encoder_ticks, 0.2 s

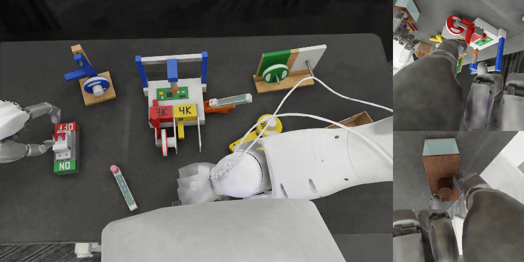R joints 105 -18 -54 107 -112 -9 5, 284 25 69, 0 0 -100, -17 -99 0, 31, tips -41 -73 200, -38 -111 197, -16 -72 106, 1 -77 95, 21 -84 84. L joints 80 -93 -11 108 -94 -3 18, 403 314 229, 18 -37 -91, 95 -15 26, 33, tips -46 74 198, -44 116 198, -17 71 106, 1 78 96, 18 81 87. Camera 158 26 840, 37 0 -93, -1 -100 0
3245,1843,1438,3264,776,1946,2106,31,-41,-73,200,-38,-111,197,-16,-72,106,1,-77,95,21,-84,84,2953,988,1923,3271,975,2015,2256,33,-46,74,198,-44,116,198,-17,71,106,1,78,96,18,81,87

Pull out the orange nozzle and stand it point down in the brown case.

3270,1834,1445,3283,788,1955,2113,34,-41,-73,200,-37,-111,197,-16,-72,106,1,-77,95,21,-84,84,2953,988,1923,3271,975,2015,2256,35,-46,74,198,-44,116,198,-17,71,106,1,78,96,18,81,87
